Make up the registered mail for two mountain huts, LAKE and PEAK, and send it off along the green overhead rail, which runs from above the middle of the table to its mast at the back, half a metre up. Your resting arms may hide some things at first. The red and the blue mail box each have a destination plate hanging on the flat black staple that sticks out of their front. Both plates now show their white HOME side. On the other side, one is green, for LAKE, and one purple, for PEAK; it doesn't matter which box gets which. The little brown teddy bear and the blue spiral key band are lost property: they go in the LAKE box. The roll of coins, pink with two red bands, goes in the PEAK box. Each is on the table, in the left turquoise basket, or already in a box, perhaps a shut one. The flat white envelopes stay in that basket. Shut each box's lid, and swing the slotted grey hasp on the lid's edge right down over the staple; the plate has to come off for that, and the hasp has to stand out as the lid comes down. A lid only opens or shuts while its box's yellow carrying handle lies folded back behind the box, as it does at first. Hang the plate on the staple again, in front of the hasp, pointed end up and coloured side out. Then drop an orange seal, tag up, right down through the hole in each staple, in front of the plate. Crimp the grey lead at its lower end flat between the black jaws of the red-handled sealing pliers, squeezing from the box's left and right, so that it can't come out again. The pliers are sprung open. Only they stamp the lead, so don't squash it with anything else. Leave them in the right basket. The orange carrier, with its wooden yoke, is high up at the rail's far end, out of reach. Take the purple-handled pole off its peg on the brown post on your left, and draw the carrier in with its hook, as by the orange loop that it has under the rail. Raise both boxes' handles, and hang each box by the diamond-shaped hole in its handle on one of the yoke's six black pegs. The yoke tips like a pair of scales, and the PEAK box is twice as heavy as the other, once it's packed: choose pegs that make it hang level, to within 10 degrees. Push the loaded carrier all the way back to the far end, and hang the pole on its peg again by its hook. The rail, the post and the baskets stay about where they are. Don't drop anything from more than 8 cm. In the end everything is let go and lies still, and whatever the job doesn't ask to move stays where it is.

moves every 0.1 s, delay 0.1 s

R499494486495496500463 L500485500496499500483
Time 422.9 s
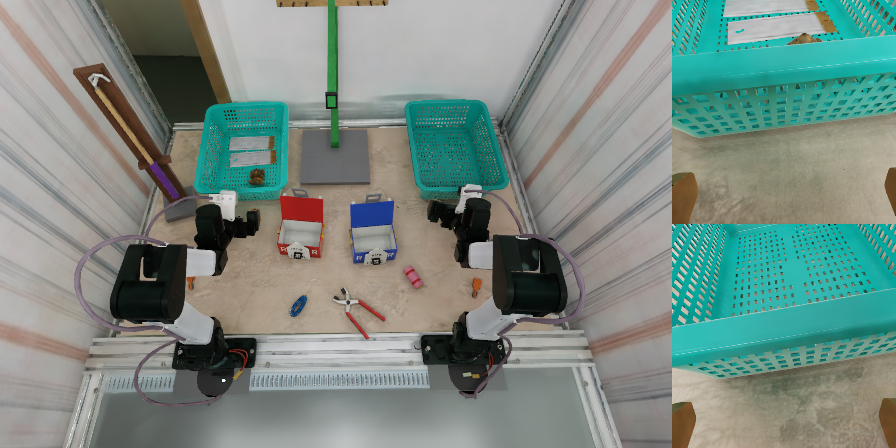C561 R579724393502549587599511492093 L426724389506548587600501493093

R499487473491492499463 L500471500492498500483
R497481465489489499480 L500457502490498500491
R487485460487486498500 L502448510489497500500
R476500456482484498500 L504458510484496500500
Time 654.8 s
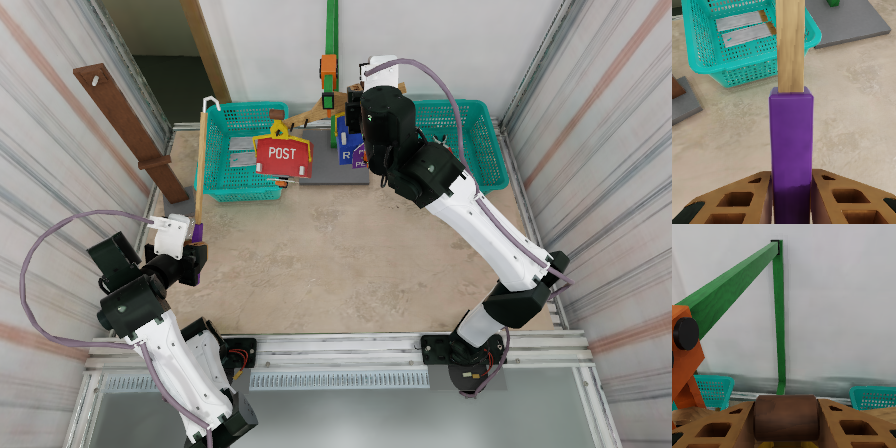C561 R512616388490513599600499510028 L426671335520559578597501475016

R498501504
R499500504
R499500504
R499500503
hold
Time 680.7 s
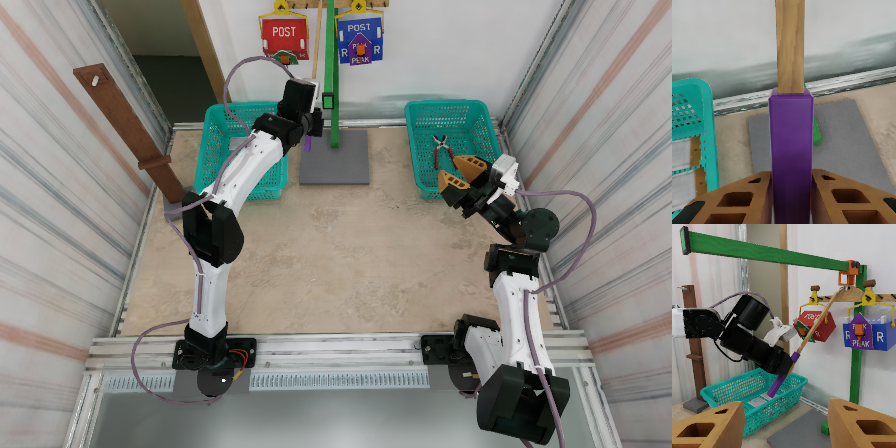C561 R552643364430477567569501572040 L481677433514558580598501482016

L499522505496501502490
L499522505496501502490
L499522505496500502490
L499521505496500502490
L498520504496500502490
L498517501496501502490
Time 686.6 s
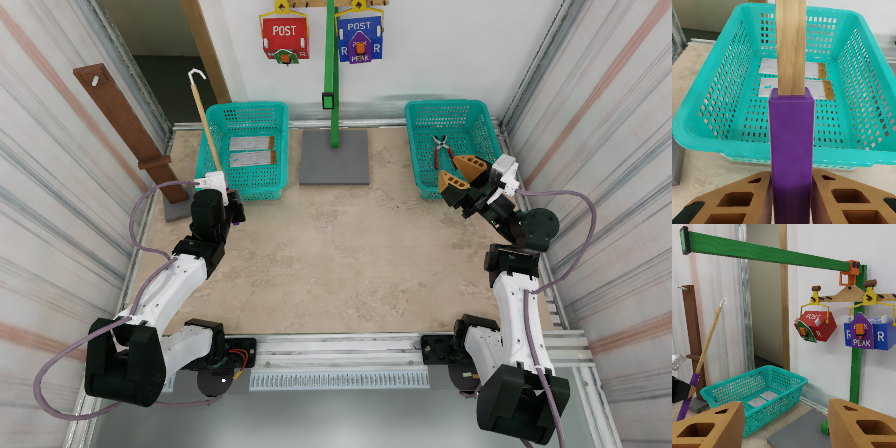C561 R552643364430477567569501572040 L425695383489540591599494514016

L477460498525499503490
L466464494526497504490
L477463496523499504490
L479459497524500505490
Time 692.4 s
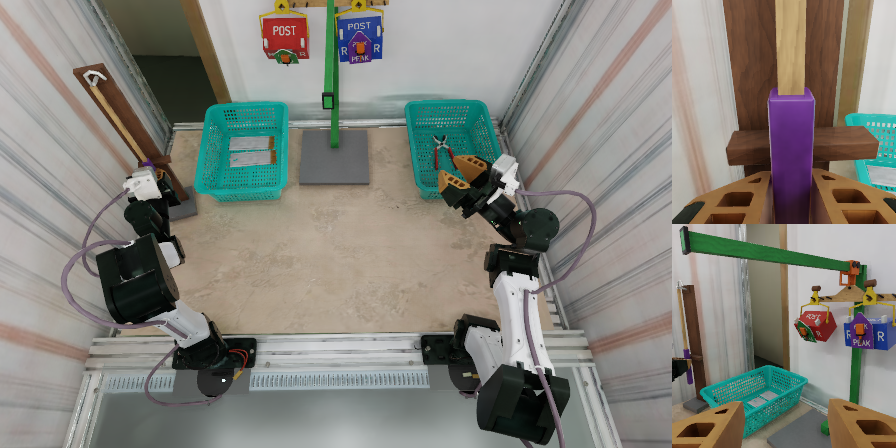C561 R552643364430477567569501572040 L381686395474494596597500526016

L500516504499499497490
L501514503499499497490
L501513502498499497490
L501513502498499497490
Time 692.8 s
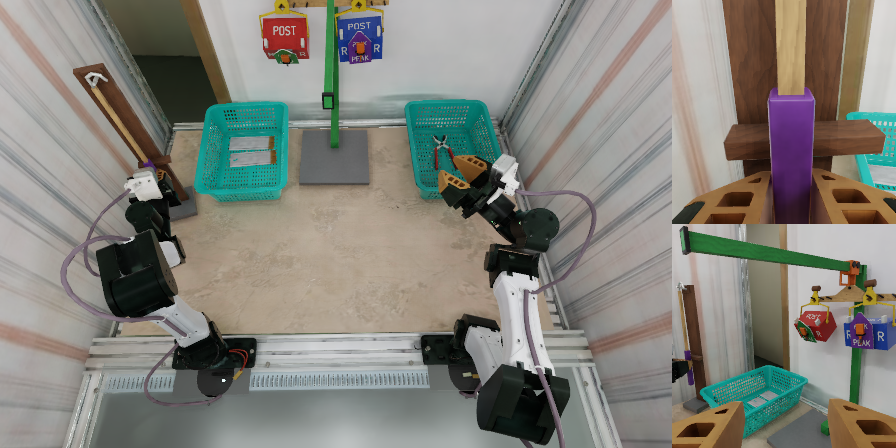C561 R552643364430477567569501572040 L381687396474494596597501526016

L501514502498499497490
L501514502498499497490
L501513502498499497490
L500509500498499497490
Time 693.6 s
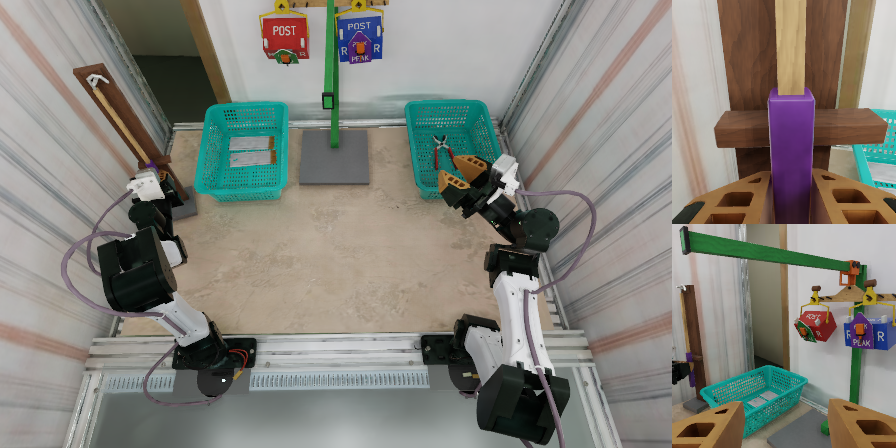C561 R552643364430477567569501572040 L381689397473495596596498527016

L499504499
L500504499
L499504499
L499504499
L500503499
L501503499
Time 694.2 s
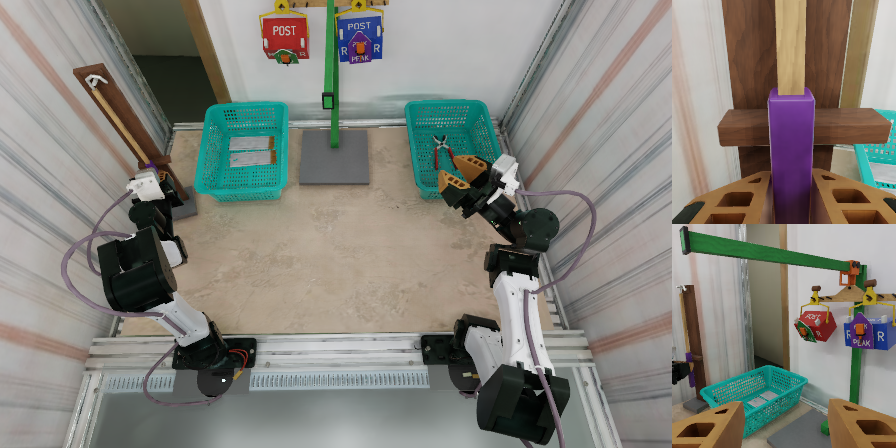C561 R552643364430477567569501572040 L381690396473496596596498527016

L501503500
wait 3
L500502501
L500504503
L500503502500500500535
L500503502500500500535
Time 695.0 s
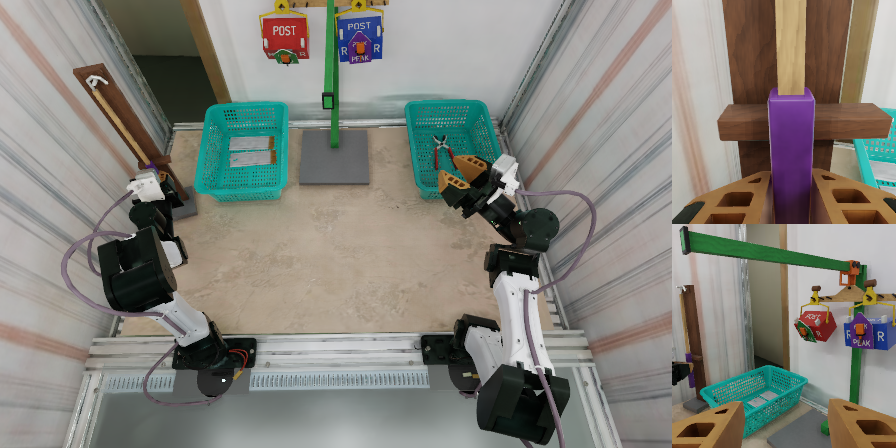C561 R552643364430477567569501572040 L381690396473496596596498527023

L500502502500500500527
hold
L500498501
L500498501
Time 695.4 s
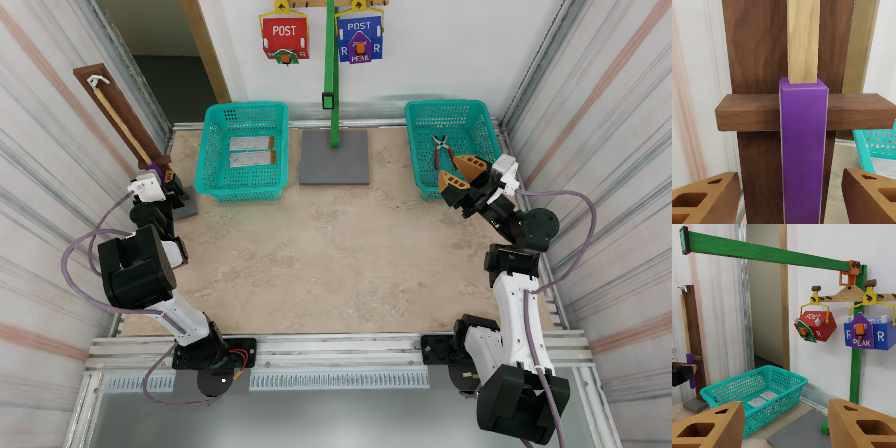C561 R552643364430477567569501572040 L381691397473497596596498527049

L500497501
L500497501
L500496501
L500496501
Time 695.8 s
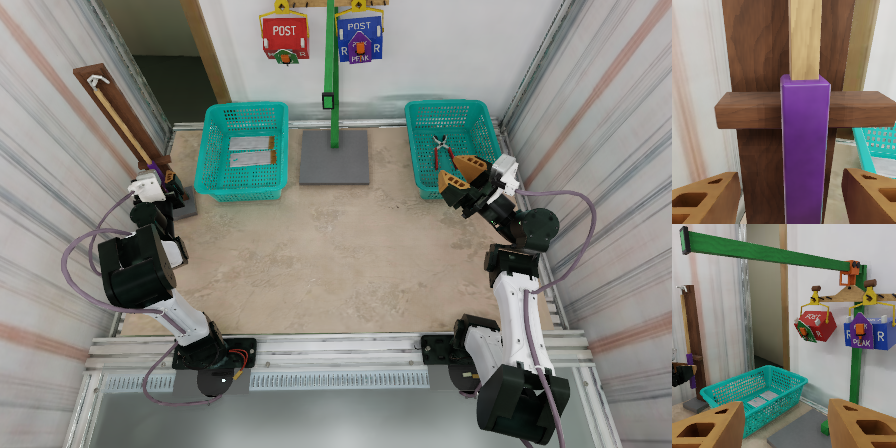C561 R552643364430477567569501572040 L381692397473497596596498527049

L500497501
L503498492
L505498482
L508498473
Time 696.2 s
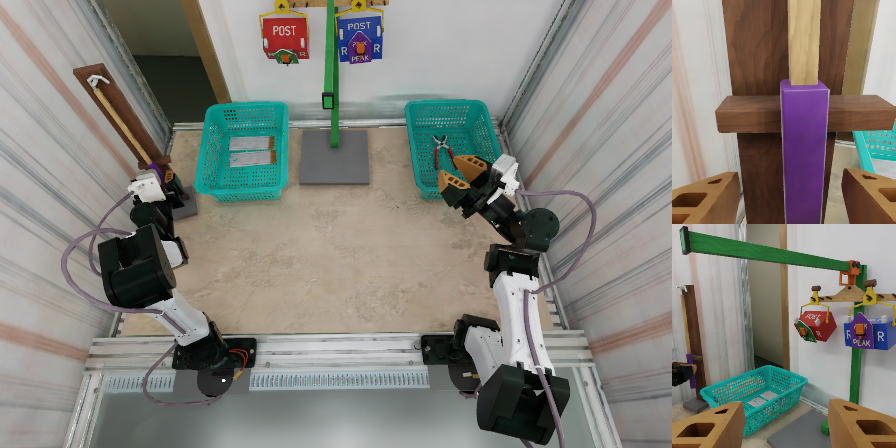C561 R552643364430477567569501572040 L382693395473498596596498527049

L509494467
L512488466501502502500
L512489466499502501500
L510494471497502501500
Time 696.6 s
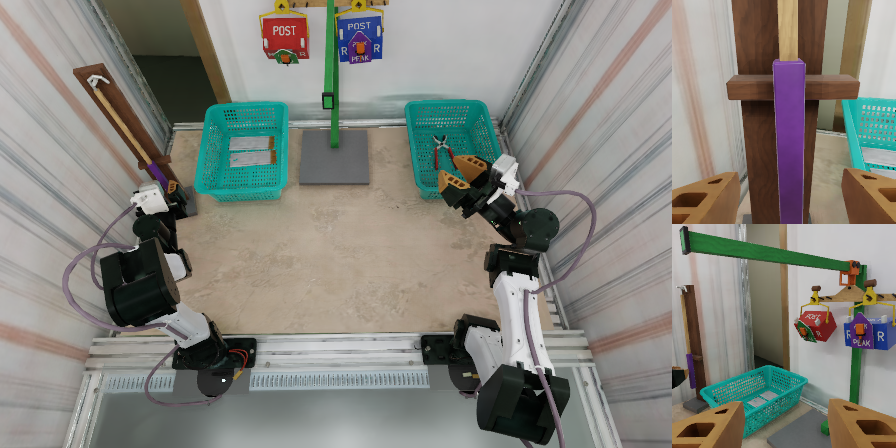C561 R552643364430477568569501572040 L385689385472494596596498528049

L511502477494504499500
L510511481491504498500
L510517483489504498500
L510516485489504498500
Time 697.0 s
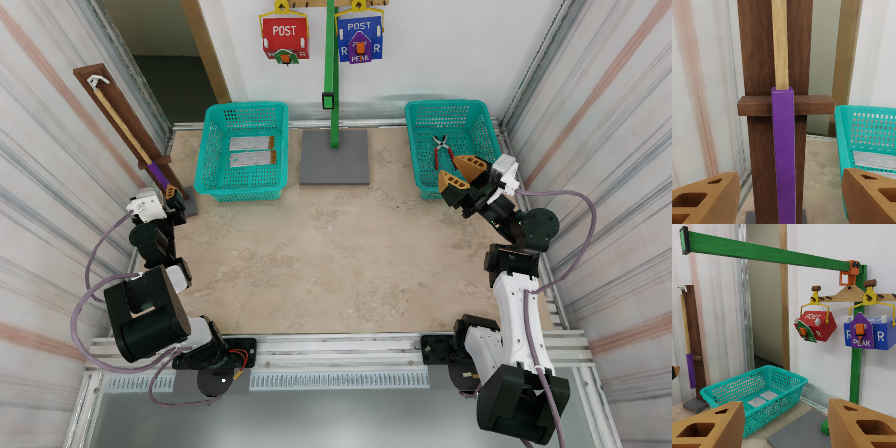C561 R552643364430477568569501572040 L388686380474496597597499526049

L508516487490503499500
L507517487490503499500
L507517487490503499500
L507516487491503499500
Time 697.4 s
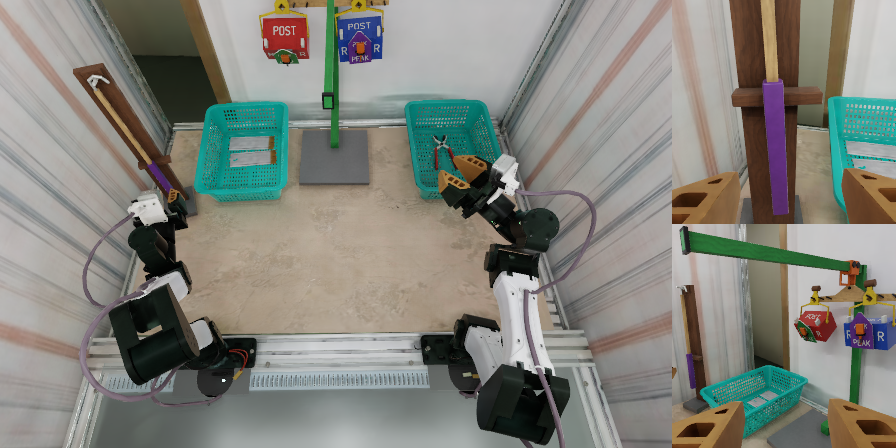C561 R552643364430477568569501572040 L389687378476500597597499524049

L506514489492503499500
L505515491492503499500
L503515493493502499500
L503513494494502499500
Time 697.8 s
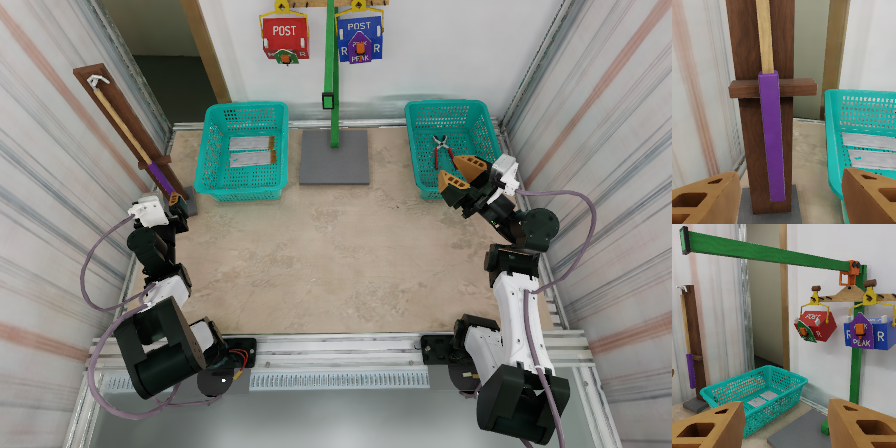C561 R552643364430477568569501572040 L390688376477503597597499523049

L502511494495502500500
L502510494496502500500
L502508495497501500500
L503506498
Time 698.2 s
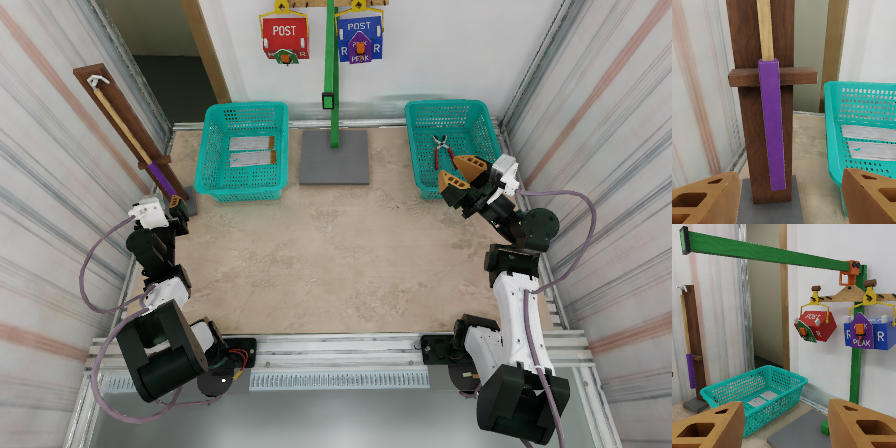C561 R552643364430477568569501572040 L391689375477505597597500523049

L502503499
hold
hold
hold
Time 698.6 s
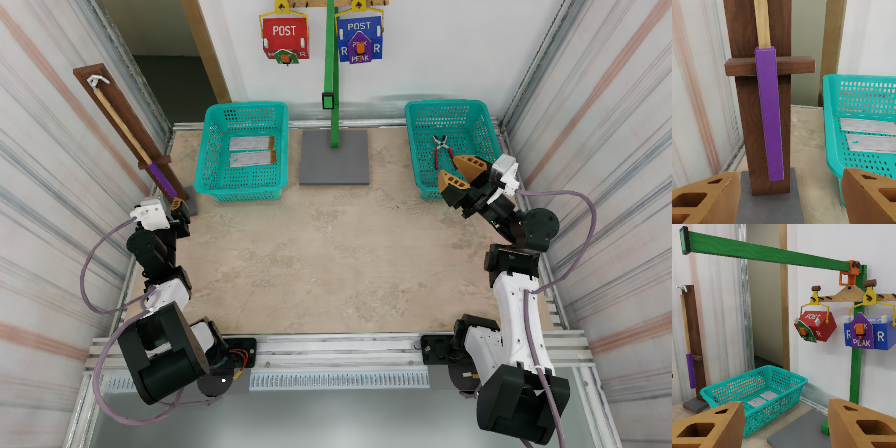C561 R552643364430477568569501572040 L391690375478507597597500522049

hold
hold
hold
hold
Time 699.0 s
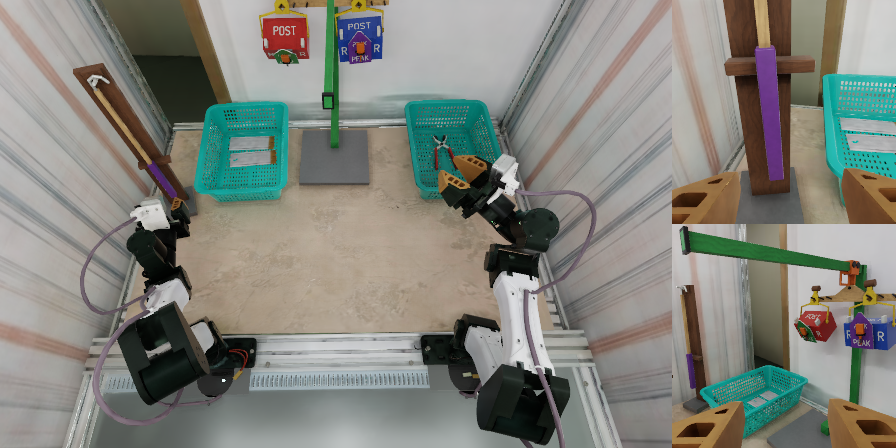C561 R552643364430477568569501572040 L391691375478507597597500522049

hold
hold
hold
hold
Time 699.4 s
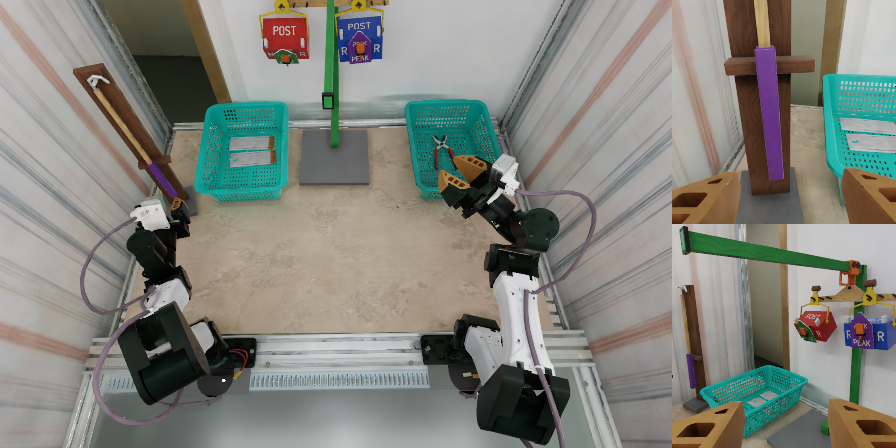C561 R552643364430477568569501572040 L391691375478507597597500522049

hold
hold
hold
hold
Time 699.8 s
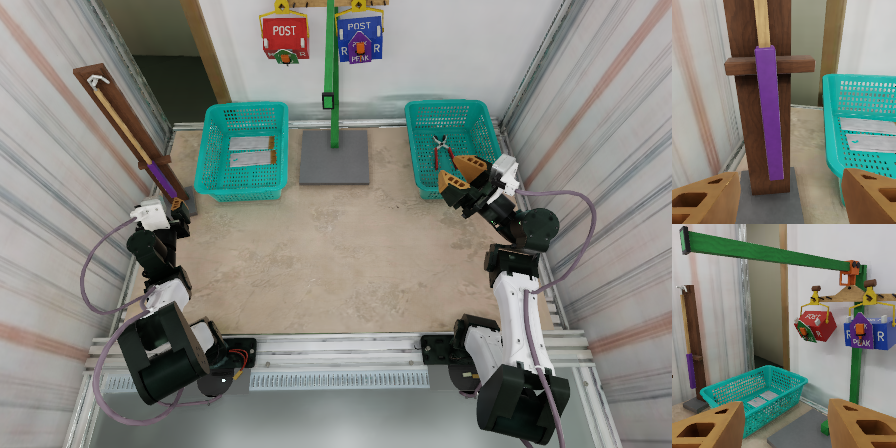C561 R552643364430477568569501572040 L391691375478507597597500522049

done
